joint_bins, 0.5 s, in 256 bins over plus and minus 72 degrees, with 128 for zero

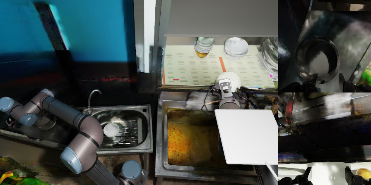R joints 122 -111 90 -130 -119 15, 396 -50 569, 91 0 -42, 0 100 -1, 67. L joints 170 -66 70 -105 -102 -45, 47 1024 187, 23 16 -96, -79 -55 -28, 44. Camera -303 106 1340, 55 24 -80, 37 -93 -2

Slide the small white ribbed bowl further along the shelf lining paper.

114 131 126 124 141 121 197 128 128 128 128 128 128 128
